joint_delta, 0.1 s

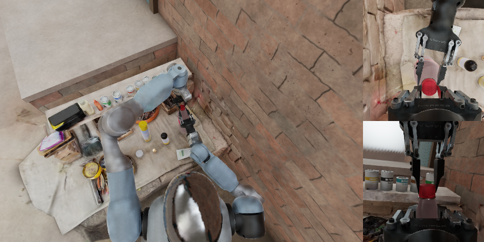R joints -47 69 -10 108 20 -19 30, 596 -15 322, 97 25 -8, 25 -96 10, 38. L joints -57 -84 95 -60 -33 -21 71, 588 -12 363, 4 -8 -100, -44 89 -9, 30. Camera 15 27 1350, 44 -3 -90, -5 -100 1

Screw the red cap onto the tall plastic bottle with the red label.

R500500500500500501500523 L500500500500500500500524
